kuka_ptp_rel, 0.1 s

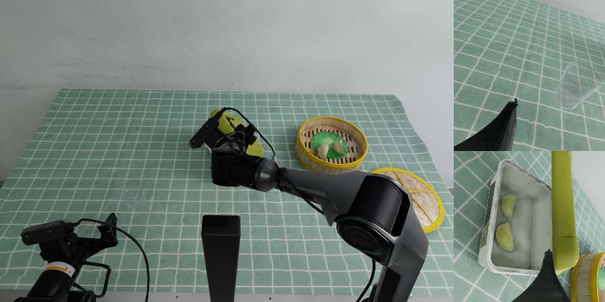R joints 55 107 -80 -62 55 41, 383 -23 180, 80 -11 -59, 40 -64 66, 57. L joints 1 0 -1 3 27 -18, 171 307 130, 92 3 -39, 12 -97 22, 100. Camera -128 -4 739, 65 1 -76, 1 -100 1

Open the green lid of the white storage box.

R: PTP_REL {A1 0.27, A2 0.17, A3 1.05, A4 -1.38, A5 0.35, A6 0.97}
R: GRIP(53.8)
